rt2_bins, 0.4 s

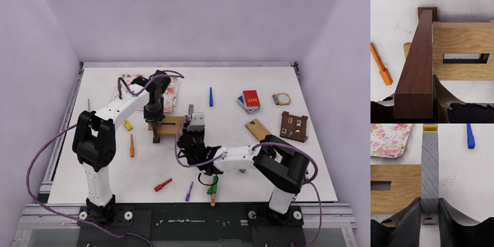R 315 -7 101, 97 3 -26, 2 -100 -4, 18. L 344 140 100, 26 3 -96, 3 -100 -3, 14. Camera -189 24 952, 53 -1 -85, 0 -100 0

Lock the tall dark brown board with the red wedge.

0 122 125 130 126 128 126 130 124 128 135 128 130 126 108
